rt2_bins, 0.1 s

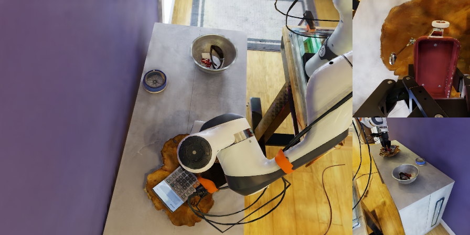R 463 384 77, -12 -30 -94, 80 54 -28, 51. Camera 531 664 899, 3 -45 -89, -100 -8 0

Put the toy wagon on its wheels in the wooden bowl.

0 128 128 126 128 128 128 224
